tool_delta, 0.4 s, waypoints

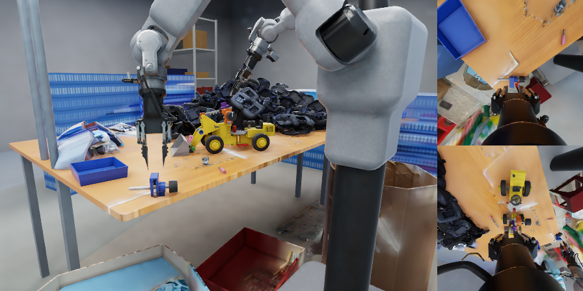R 58 58 1213, -51 85 -11, 23 2 -97, 16. L -160 211 686, 4 97 -25, 99 -1 14, 36. Camera 295, 0 23 97, 100 0 0

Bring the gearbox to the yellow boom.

R500500500500500500499 L495495505501498498501
